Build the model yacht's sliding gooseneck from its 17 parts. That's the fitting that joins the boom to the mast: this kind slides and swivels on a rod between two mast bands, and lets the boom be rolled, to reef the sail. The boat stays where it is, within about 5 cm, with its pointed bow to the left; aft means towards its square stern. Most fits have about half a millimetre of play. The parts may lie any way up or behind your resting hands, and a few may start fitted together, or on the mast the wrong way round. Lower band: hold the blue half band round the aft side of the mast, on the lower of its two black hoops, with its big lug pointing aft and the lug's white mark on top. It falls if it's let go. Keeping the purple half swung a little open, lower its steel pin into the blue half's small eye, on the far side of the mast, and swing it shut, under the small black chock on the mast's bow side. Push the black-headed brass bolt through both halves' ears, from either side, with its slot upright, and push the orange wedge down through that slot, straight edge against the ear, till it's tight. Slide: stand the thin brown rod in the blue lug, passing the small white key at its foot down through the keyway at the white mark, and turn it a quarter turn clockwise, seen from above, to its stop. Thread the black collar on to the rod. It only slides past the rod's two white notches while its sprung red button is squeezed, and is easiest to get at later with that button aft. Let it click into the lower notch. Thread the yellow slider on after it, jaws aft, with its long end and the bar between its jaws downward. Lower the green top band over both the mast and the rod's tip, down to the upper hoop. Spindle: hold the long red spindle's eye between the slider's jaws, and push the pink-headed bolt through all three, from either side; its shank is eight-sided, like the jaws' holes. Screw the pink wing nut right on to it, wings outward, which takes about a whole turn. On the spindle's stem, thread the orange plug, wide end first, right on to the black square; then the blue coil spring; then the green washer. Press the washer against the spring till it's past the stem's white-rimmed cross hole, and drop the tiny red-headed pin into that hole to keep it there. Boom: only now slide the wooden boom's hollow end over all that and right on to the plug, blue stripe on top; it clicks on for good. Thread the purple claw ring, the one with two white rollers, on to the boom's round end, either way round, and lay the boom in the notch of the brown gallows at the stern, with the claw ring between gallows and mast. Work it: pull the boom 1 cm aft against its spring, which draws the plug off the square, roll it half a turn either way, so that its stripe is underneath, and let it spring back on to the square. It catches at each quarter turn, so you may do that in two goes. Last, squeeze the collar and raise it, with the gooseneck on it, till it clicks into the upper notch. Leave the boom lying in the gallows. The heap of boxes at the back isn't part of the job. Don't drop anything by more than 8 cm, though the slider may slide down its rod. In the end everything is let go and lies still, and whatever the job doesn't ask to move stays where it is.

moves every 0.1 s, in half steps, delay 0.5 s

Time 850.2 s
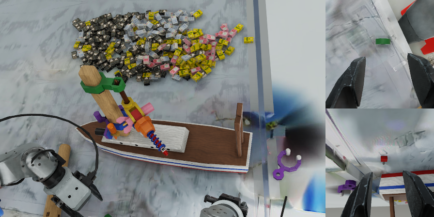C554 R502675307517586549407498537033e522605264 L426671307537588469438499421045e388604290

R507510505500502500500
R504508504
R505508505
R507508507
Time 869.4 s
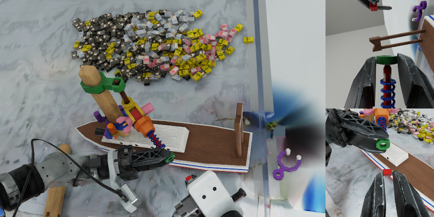C554 R482642310448531579583498555009e523603239 L476643322599507510492598517021e402612293

L493500509
L493498509
L495500507
L495500507
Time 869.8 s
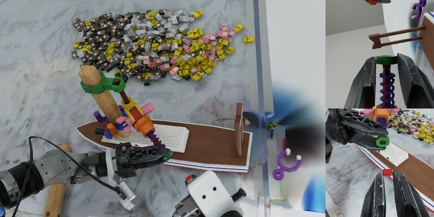C554 R482642310448531579583498555009e523603239 L475643323599507511492598517021e403612293

L493500509
L493500509
L493500507
L493502509
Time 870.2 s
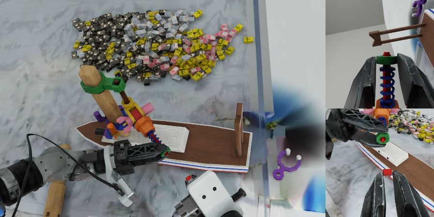C554 R482642310448531579583498555009e523603239 L474642325599506511492598517021e403611294

L493500511
L491502513
L493502509
L491502511
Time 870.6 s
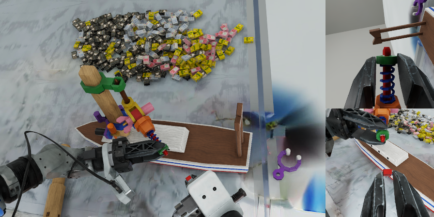C554 R482642310448531579583498555009e523603239 L473642326599506511492598516021e403610295

L489502513
L488502516
L490502515
L490502515
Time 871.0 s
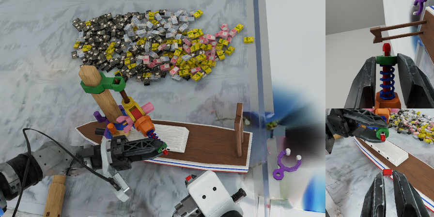C554 R482642310448531579583498555009e523603239 L472641327599506510493599516021e404610296

L488502518502496504490
L486502520502496504490
L488500520502496504490
L490500517504496504490
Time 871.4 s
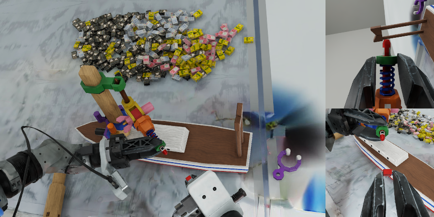C554 R482642310448531579583498555009e523603239 L471641327599505509493599515021e404609296

L492500515504496504490
L491500513504496504490
L491500513504496504490
L492502515504494504490
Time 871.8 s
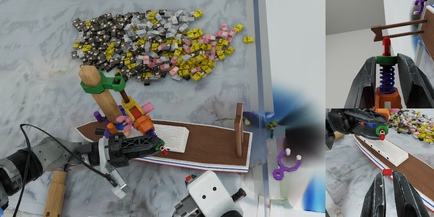C554 R482642310448531579583498555009e523603239 L471641328599505508493599514021e404609297

L490502517504494504490
L490502517504494504490
L490502515504494504490
L490500515504494502490
L490502515504494504490
L490502515504494504490
L490502515504494504490
L490502517504494502490
L490502515504494502490
L492502515504494502490
L493500511504496502490
L491502511504496504490
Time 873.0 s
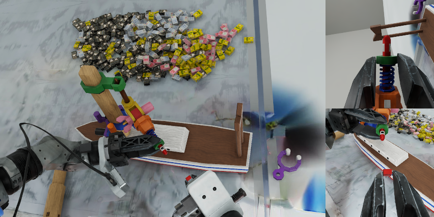C554 R482642310448531579583498555009e523603239 L471641328599506508493599514021e405609297

L491500511
L491502513502496504490
L491502511
L491502511
R491484511498504500492 L493500511
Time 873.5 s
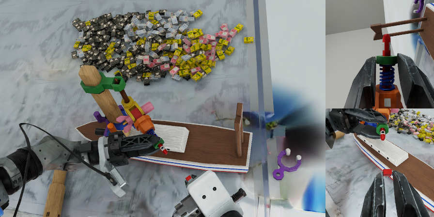C554 R482642310448531579583498555009e523603239 L471641329599506509493599515021e405609297

R483468524494506501492 L493502513
R472448536488506499492 L493502513
R467436542484504498492 L493500511
R466458536483500496492 L493500511
R471484528487496495492 L493500511
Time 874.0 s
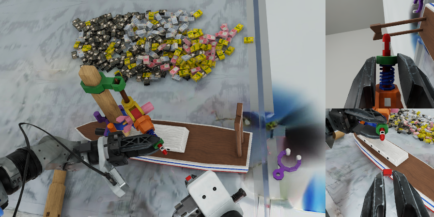C554 R482642310448531580584498555009e523602239 L471641329599506509493599515021e404609297

R480506520489498495492 L493500511
R484508518492498497492 L493500511
R488506514494498497492 L493500511
R493506513 L491502513
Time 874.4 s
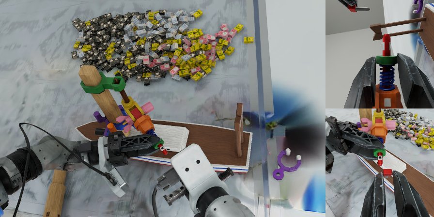C554 R477633317451535579585500553009e526601245 L471641328599506509493599515021e405609297

R497506510 L493500511
R497504512498500498492 L493500511
R495502513498498496491 L493500511
R495502513 L493500513
